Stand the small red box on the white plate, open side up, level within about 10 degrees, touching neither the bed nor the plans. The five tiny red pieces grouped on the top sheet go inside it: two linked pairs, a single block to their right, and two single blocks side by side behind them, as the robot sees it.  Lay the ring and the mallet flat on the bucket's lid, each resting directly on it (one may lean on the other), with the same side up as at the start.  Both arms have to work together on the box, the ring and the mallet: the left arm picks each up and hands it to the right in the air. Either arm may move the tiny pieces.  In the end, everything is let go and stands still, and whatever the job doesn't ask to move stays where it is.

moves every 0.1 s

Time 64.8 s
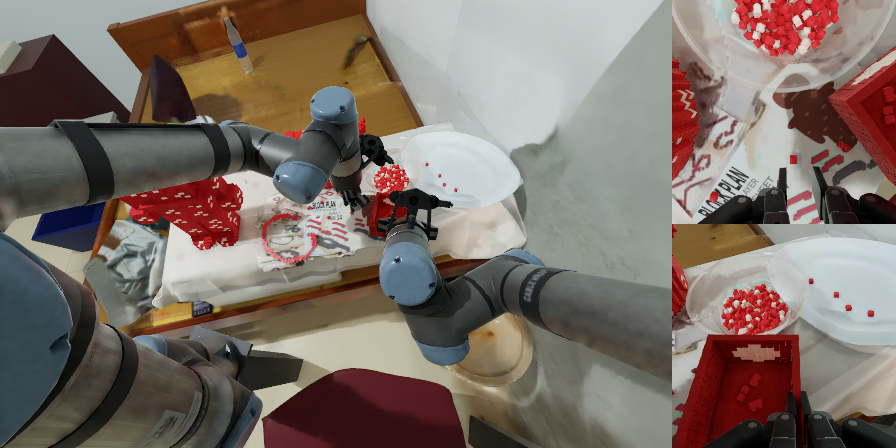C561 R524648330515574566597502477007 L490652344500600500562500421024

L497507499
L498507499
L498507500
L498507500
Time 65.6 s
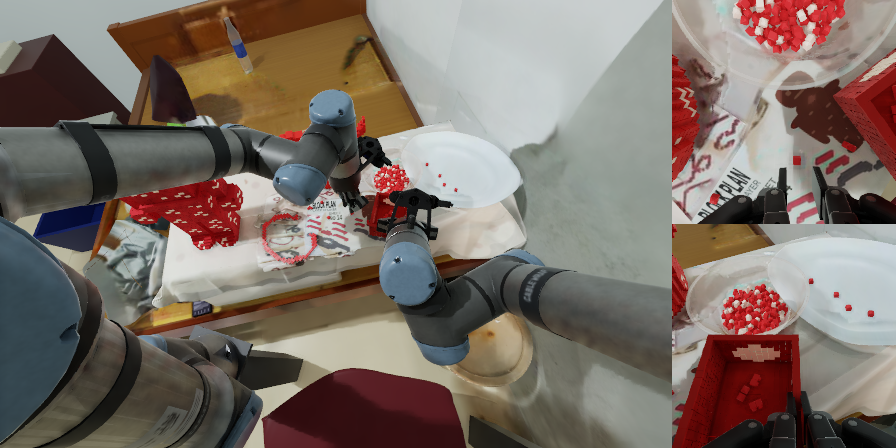C561 R524648330515574566597502477007 L489654345500600500562500421024

L499504499
L499503499
L499503499
L499502499
hold
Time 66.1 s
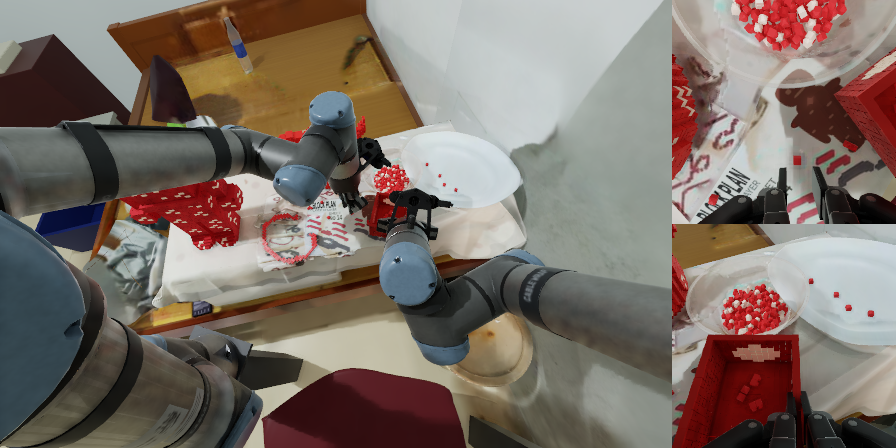C561 R524648330515574566597502477007 L489654345500600500562500421024

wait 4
L501505501501501500500
L502511501501502500500
L503517502
L503519502500503500500
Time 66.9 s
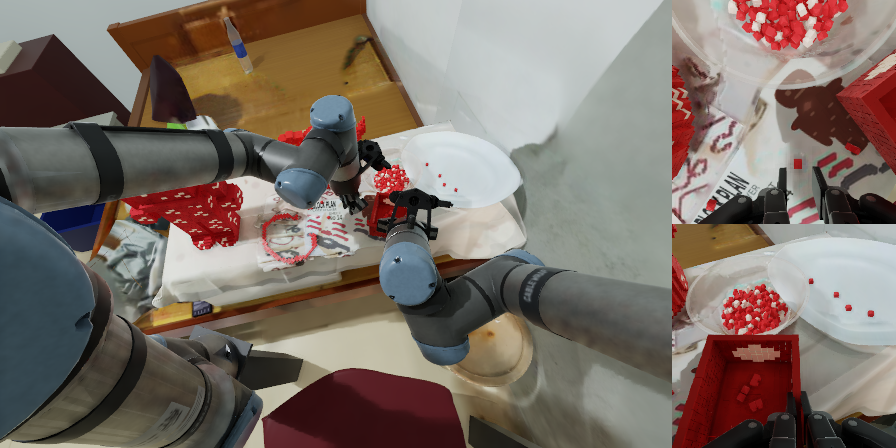C561 R524648330515574566597502477007 L489657345500600500561500421024

L503518501
L502516501
L501512500
L501509500
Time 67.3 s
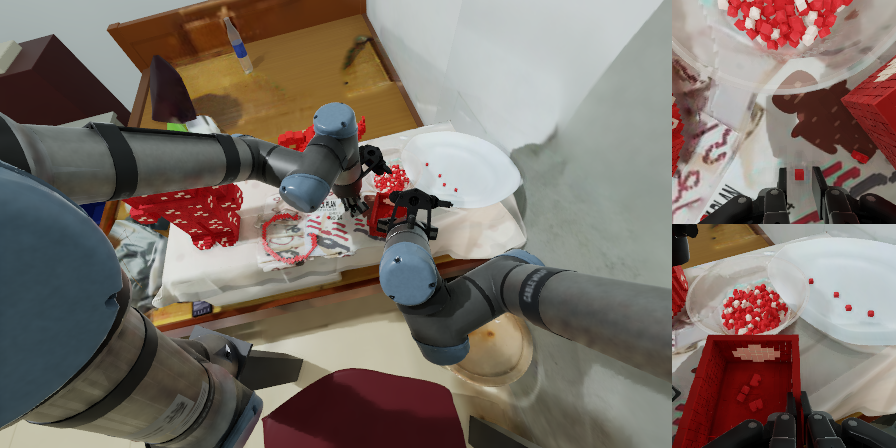C561 R524648330515574566597502477007 L489661345500600500560500420024

L501506500
L500504500
L500502500500500500476
L500501499500500500476
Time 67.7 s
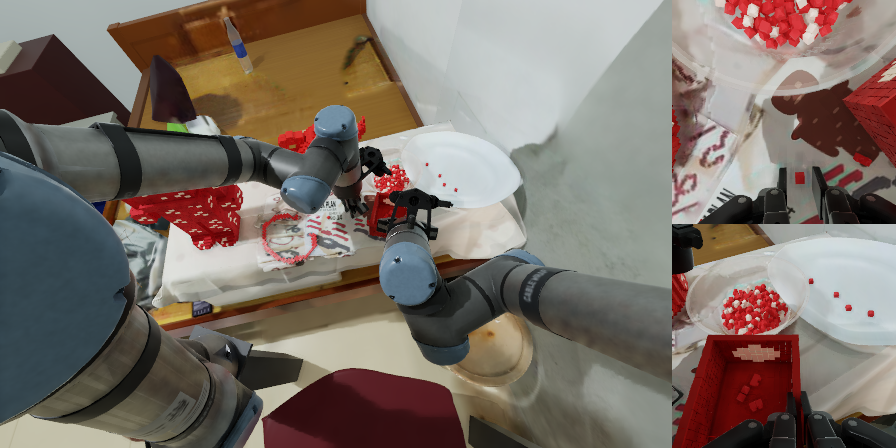C561 R524648330515574566597502477007 L489662345500600500560500420024

L500501499500500500476
hold
L501500500500500500486
L501500500500500500495
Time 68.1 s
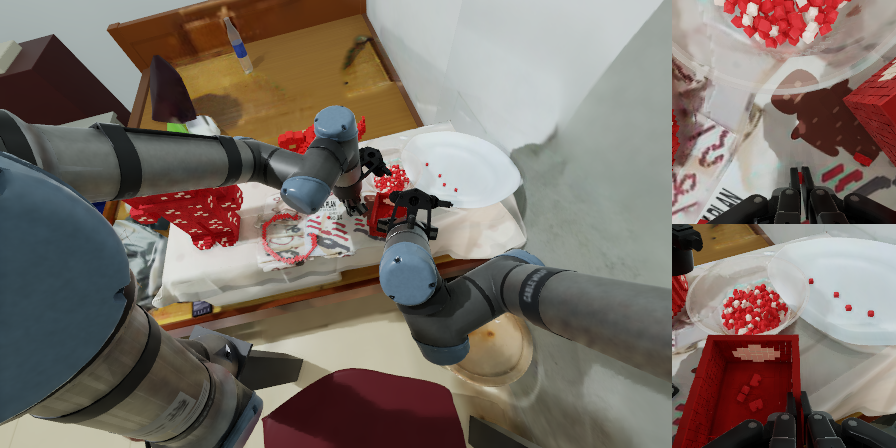C561 R524648330515574566597502477007 L489662345500600500560500420006

L501500500500500500495
L500500500500500500495
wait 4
L501493500500498501495
L501487500500496501495
L502482500499494501495
L502477500499492501495
L502479500499493501495
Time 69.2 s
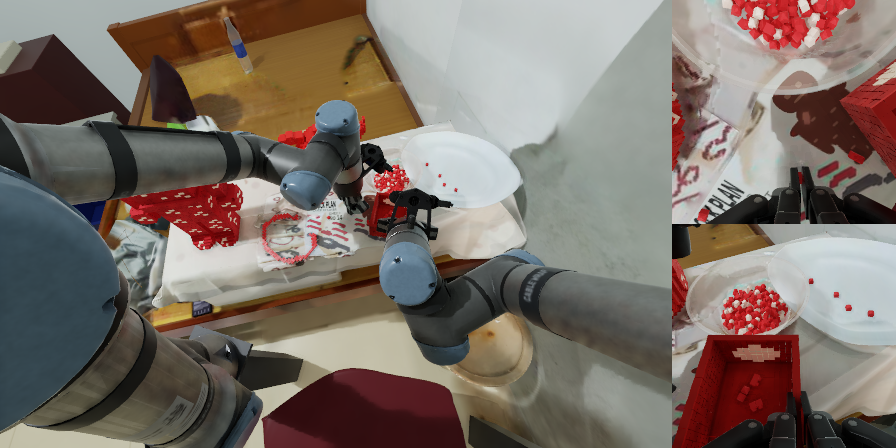C561 R524648330515574566597502477007 L490659345499600499563500422006

L502478499499490501495
L503477499499488502495
L504476498499485502495
L504477498499485502495
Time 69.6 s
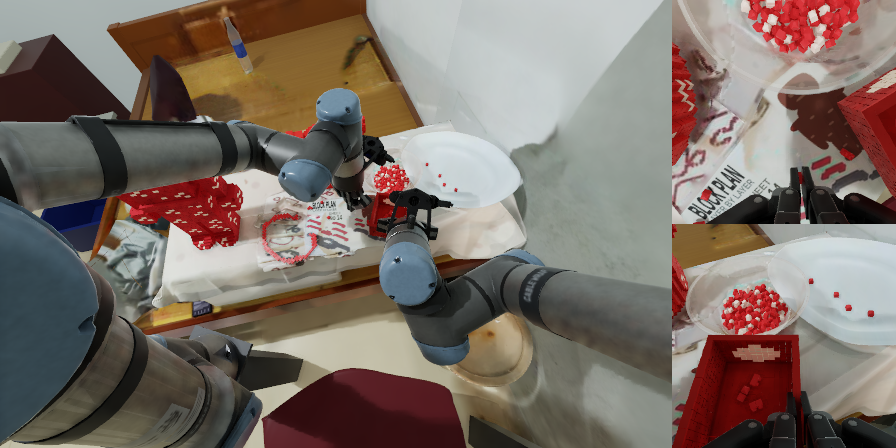C561 R524648330515574566597502477007 L490654344498600498570500429006

L503480499499487502495
L503483499499489502495
L502488500499492501495
L501491500499495501495
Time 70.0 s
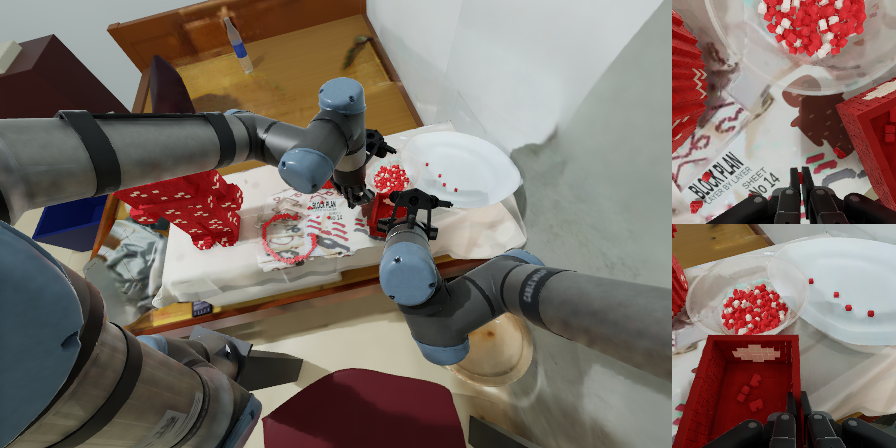C561 R524648330515574566597502477007 L491650344497600496576500435006

L501494500500497500495
L501496500
L501497500
L501498500
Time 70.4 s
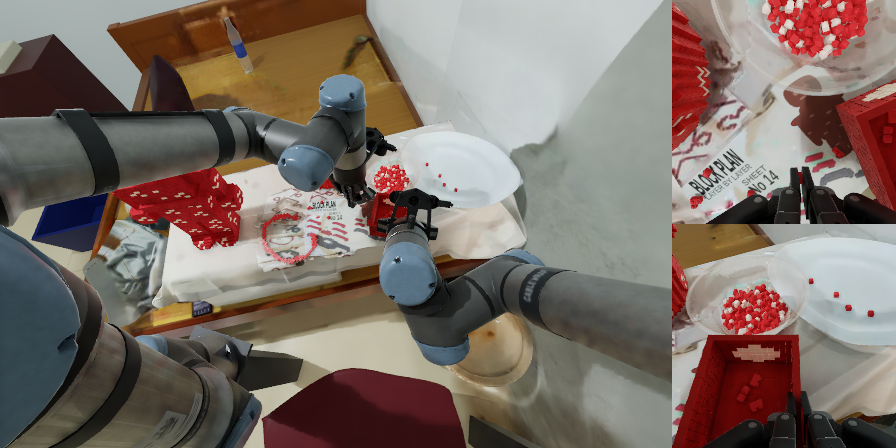C561 R524648330515574566597502477007 L491649344497600496578500437006

hold
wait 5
L503496498498500502494
L507492497496500503495
L511488496495500504494
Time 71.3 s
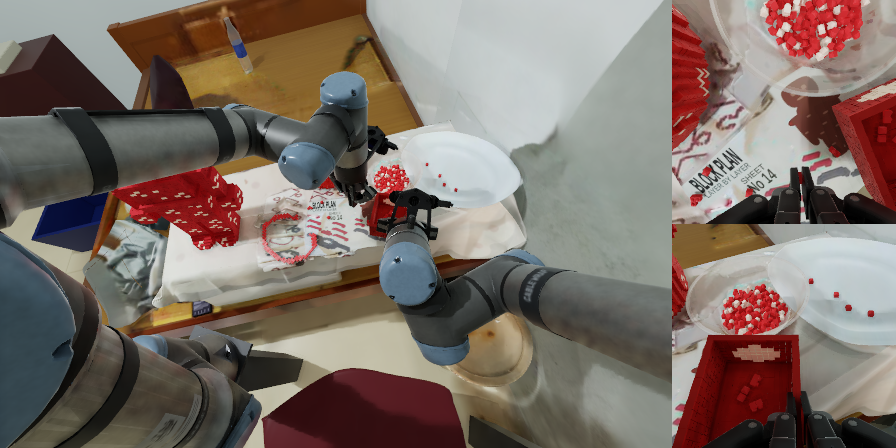C561 R524648330515574566597502477007 L492648344496600495578500437006

L513486496494500505495
L515485495494500505495
L515484495494500505495
L515484495494500505495
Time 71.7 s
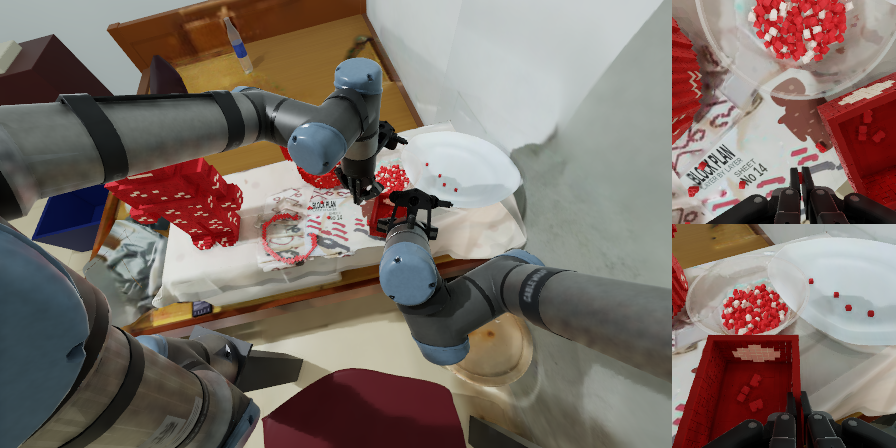C561 R524648330515574566597502477007 L495644343493599491578500437006

L516486495494500505495
L518488495495500504495
L519489495495500504494
L518491495496500503495
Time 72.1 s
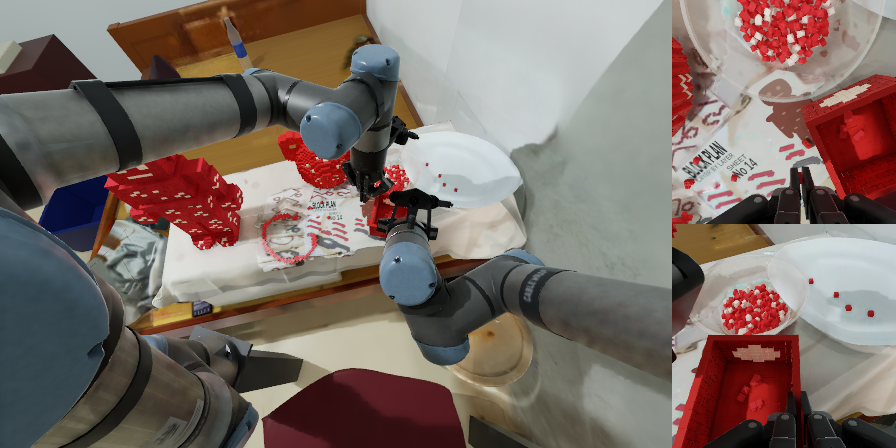C561 R524648330515574566597502477007 L500640342489599487578500437006

L519494495497500503494
L520497494498500502495
L522499494
L523500494
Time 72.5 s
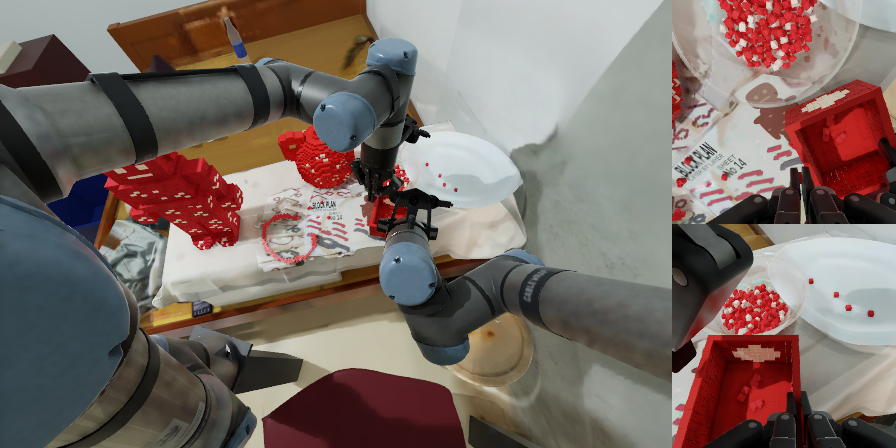C561 R524648330515574566597502477007 L504639340487598485578500437006

L522501494
L521502494
L521504494
L519507495
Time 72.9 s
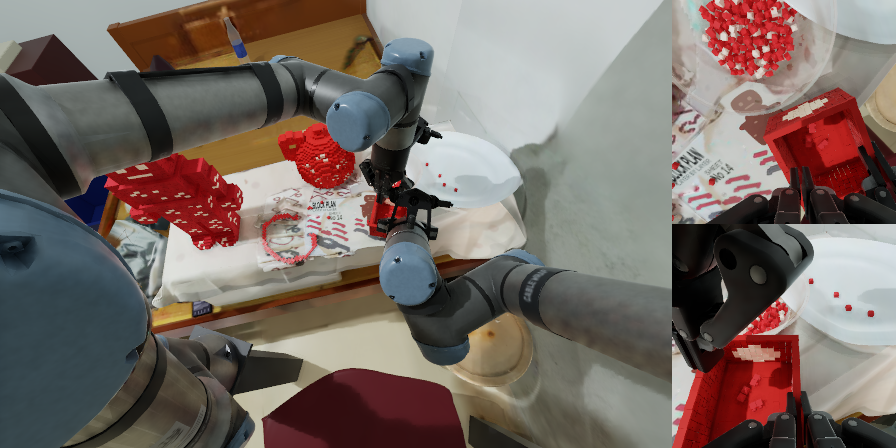C561 R524648330515574566597502477007 L510639339487598485578500437006

L517509495
L513514496
L511518497
L508522498
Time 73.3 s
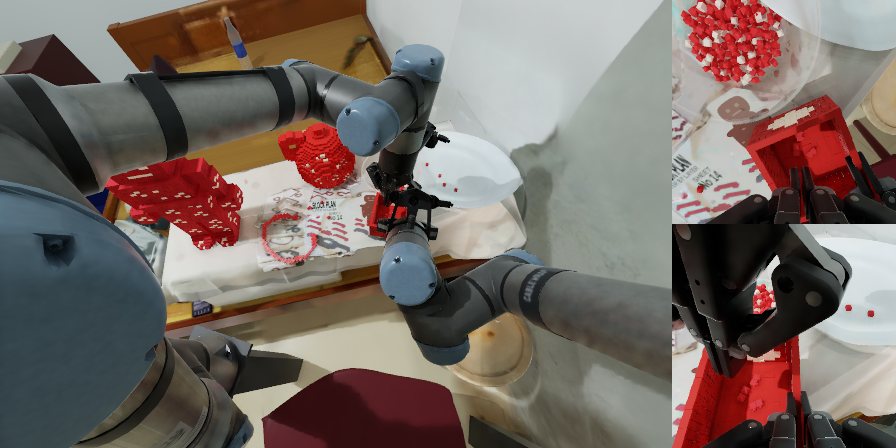C561 R524648330515574566597502477007 L513642338487598485578500437006

L506523499
L504525498
L504525498
L503523498
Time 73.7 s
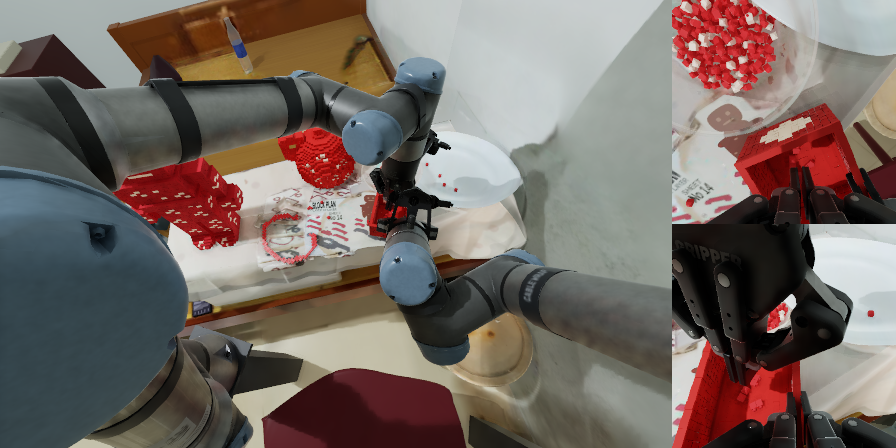C561 R524648330515574566597502477007 L515647338487598485578500437006

L502520499
L500514499499500501516
L500509499499500501515
L499505499499500501516
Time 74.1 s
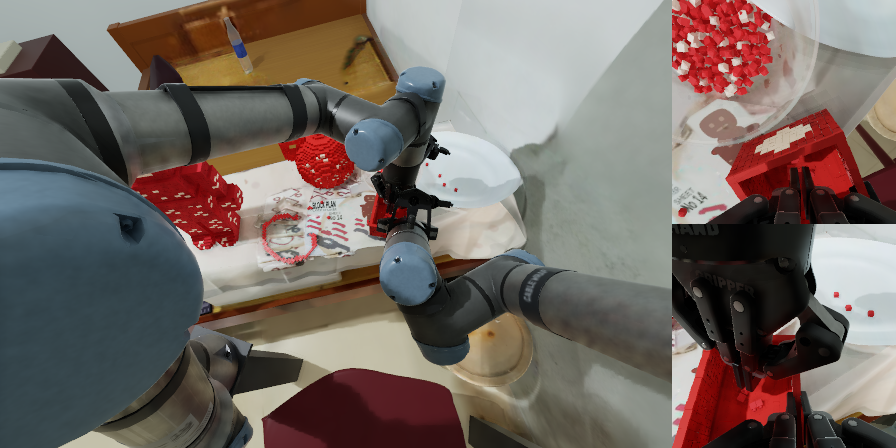C561 R524648330515574566597502477007 L515650338487598485578500437009

L499502499499500501516
L498495500499500500510
L498489500
L497484501
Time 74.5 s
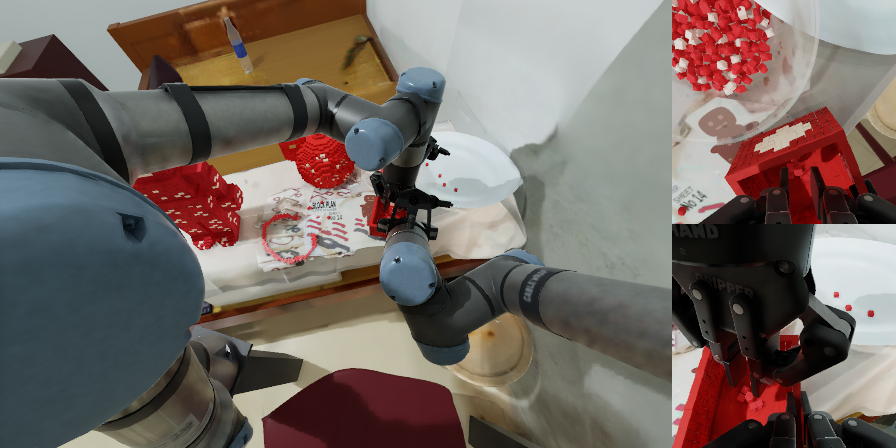C561 R524648330515574566597502477007 L515649337487598484578500437021

L497481502
L497479502
L497477502
L497476501
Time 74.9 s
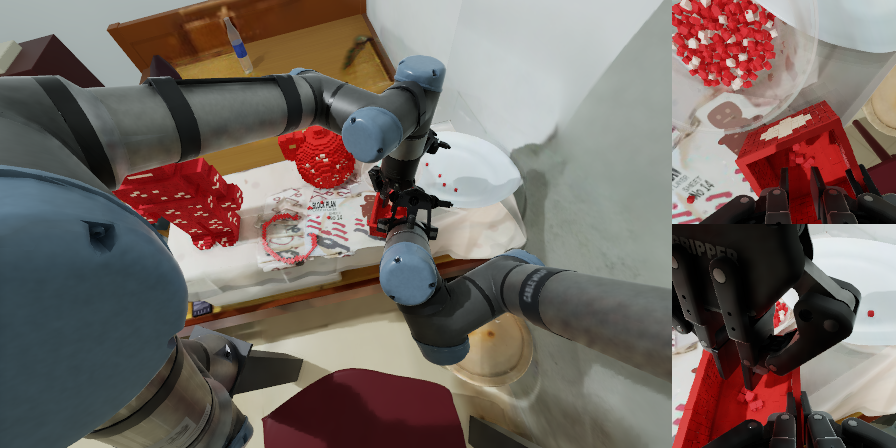C561 R524648330515574566597502477007 L514645338487598484578500437021

L497476501
L498482501
L498488501
L499493501
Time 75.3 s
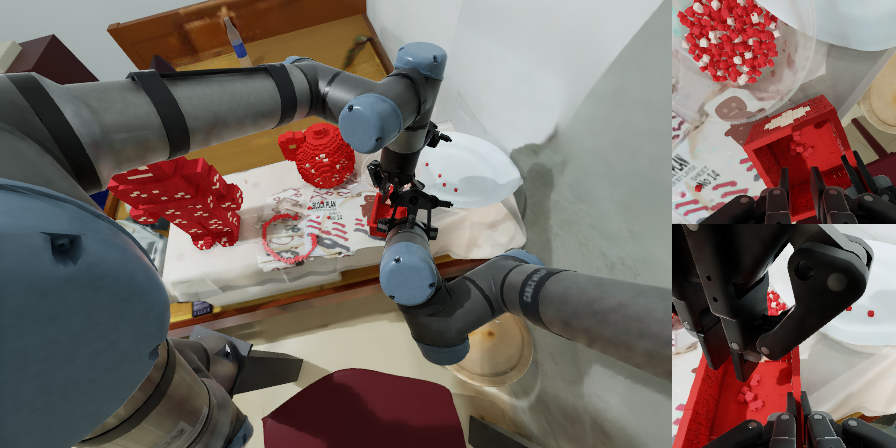C561 R524648330515574566597502477007 L514640338487598484578500437021

L499496501
L499498501
L499498501
hold
hold
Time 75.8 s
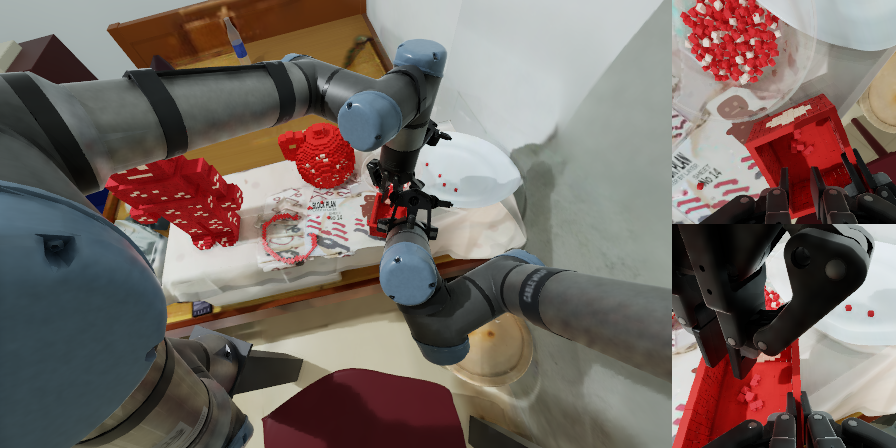C561 R524648330515574566597502477007 L513640338487598484578500437021

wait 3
R506498500500495501493 L496499502500495500500
R511495500500491501493 L491498503500491500500
R516493500500486501493 L487497504500486500500
R519490500501484500493 L483497504500483500500
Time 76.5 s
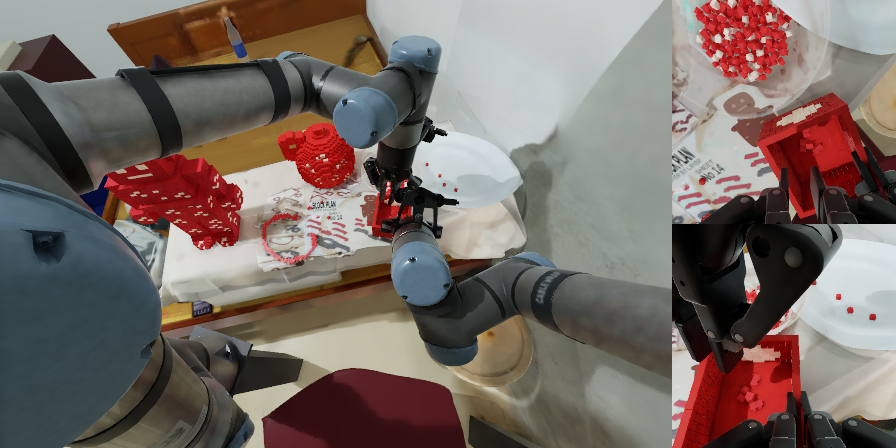C561 R526647330510574567598502483007 L512639339488598483582500442021

R520489500501484500493 L482497505500482500500
R520488501501484500493 L481497505500481500500
R521488501501485500493 L482498504501480500500
R521488502501486501493 L482498503502479500500
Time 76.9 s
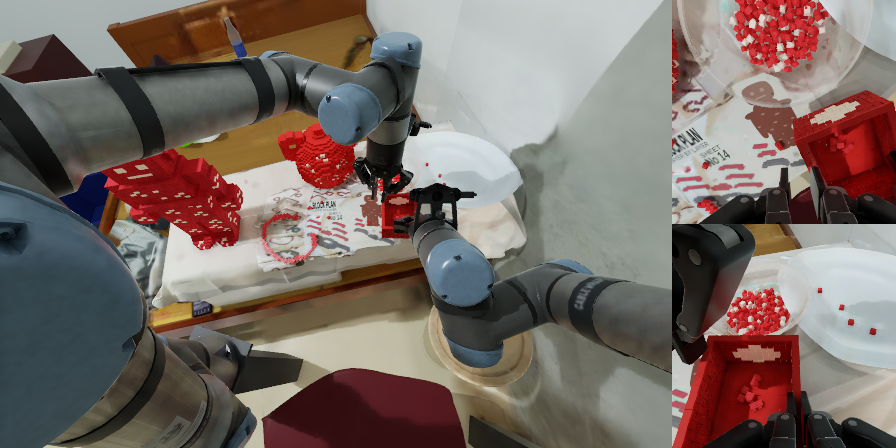C561 R531645330501574568600502496007 L507638340491598482590500456021

R521488503501488501493 L483500501503477500500
R521488504501489501493 L483501499503476499500
R521488506500491500493 L484502497504475499500
R521488507500493500493 L484504496505474498500
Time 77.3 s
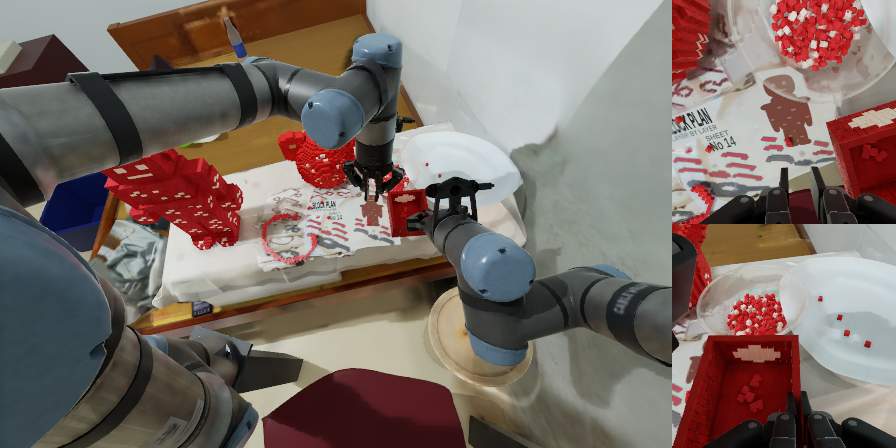C561 R536642331494573568600503505007 L503637340495598483597501474021

R520488508500495500493 L484505494506473498500
R520489508500497500493 L485506493507472498500
R520490510 L485506492507471498500
R520491510501501501493 L485506492507471499500
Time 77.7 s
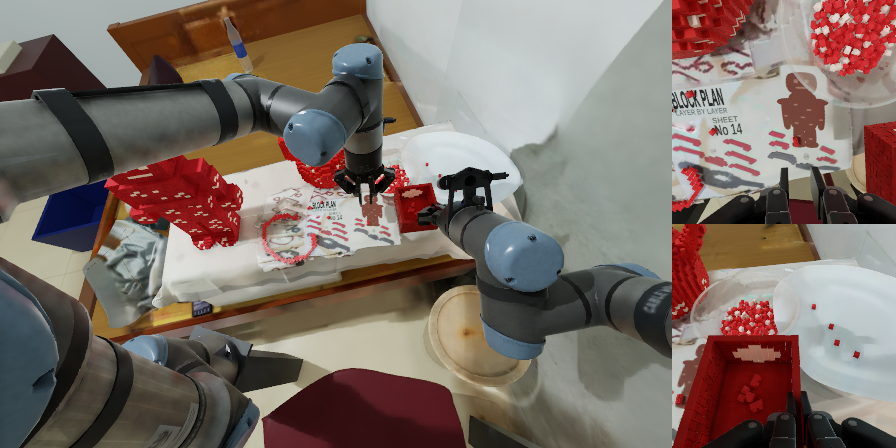C561 R541639333492573568600503509007 L499638339500599488600500497021

R520492512501503501493 L485506492507471499500
R520492513501504501493 L485506492507471499500
R520492514500506501493 L485506492508470499500
R520493515500507500493 L485507492508470500500
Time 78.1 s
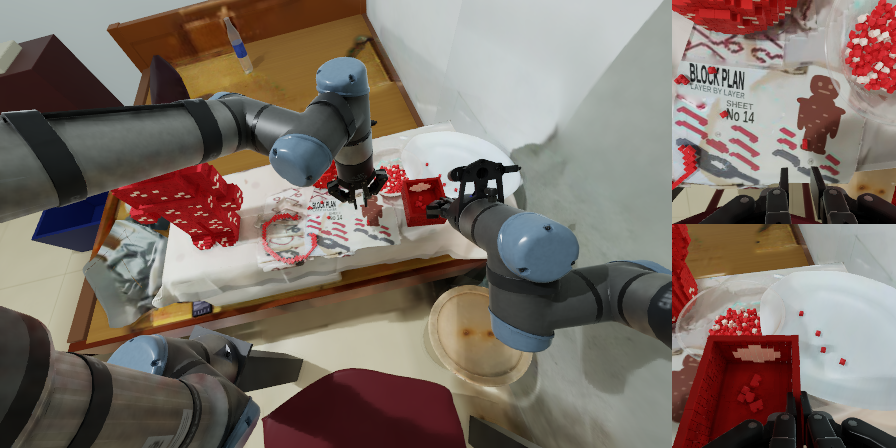C561 R545638336493573568600504506007 L496640337502600495598499521021

R520494516500509500493 L485507492508470501500
R520495517500510500493 L485507492507471501500
R519496517501511500493 L485506492507471502500
R519498518500512500493 L485506491507471502500
